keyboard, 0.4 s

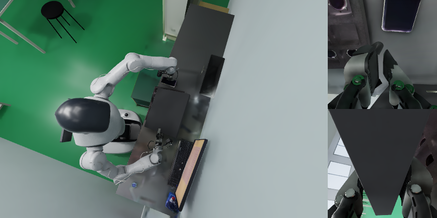R -29 1198 95, 14 4 99, 37 93 -9, 40. L 61 1197 594, 0 100 0, 25 0 97, 0. Camera 1373, 0 97 23, 100 0 0

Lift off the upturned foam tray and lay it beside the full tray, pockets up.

R> r50 s37 k3 e4 l16 x40
